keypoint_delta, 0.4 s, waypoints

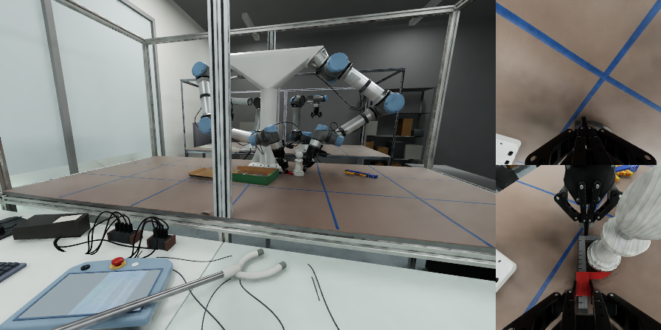R 254 321 1390, 37 93 10, 26 0 -97, 26. L 387 323 1415, -37 92 -10, 26 0 -96, 0. Camera 341, 0 20 98, 100 0 0

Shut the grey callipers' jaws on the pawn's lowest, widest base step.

R500500500507500475493500525 L496499499501500500501500500
